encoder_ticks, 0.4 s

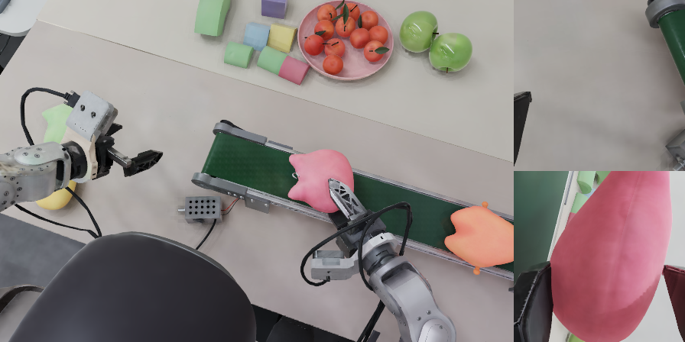R joints -7 -28 -9 -7 -53 -53 26, 289 -97 134, 65 70 -29, 20 20 96, 50. L joints 22 83 20 -30 -94 33 7, 264 215 142, 69 -29 -67, -27 -95 13, 84. Camera 73 -52 733, 33 12 -94, 34 -94 0
1973,1727,1941,1966,1446,1448,2342,50,2295,2994,2276,1710,984,2428,2131,84

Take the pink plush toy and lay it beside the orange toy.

2060,1756,1855,1903,1432,1522,2342,22,2267,2978,2266,1810,934,2480,2214,85
